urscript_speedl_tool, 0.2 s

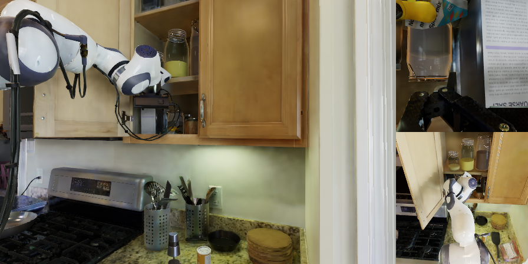R -209 -121 1015, -11 45 89, -99 -1 -12, 87. Camera 512, 0 -1 100, 100 -1 0

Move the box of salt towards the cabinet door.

speedl(in_tool([0.002, 0.045, 0.046, -0.01, -0.02, 0.00]), a=5)
rq_move(0)
